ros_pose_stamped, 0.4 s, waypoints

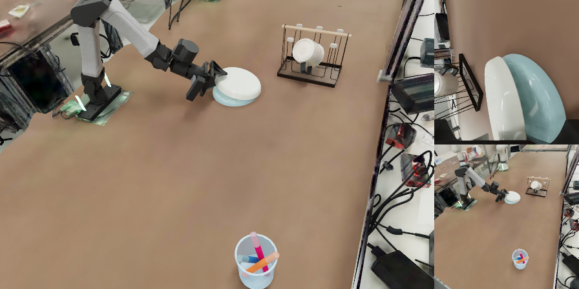R 428 227 66, 72 38 -58, -52 -25 -81, 47. Camera 880 -616 768, -34 57 -75, 90 42 -10
pose: {position: {x: 0.4283, y: 0.2271, z: 0.0660}, orientation: {x: -0.757, y: 0.467, z: -0.231, w: 0.395}}
gripper: {position: 0.0467}

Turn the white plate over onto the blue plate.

pose: {position: {x: 0.4059, y: 0.2105, z: 0.0465}, orientation: {x: -0.807, y: 0.499, z: -0.163, w: 0.270}}
gripper: {position: 0.0463}
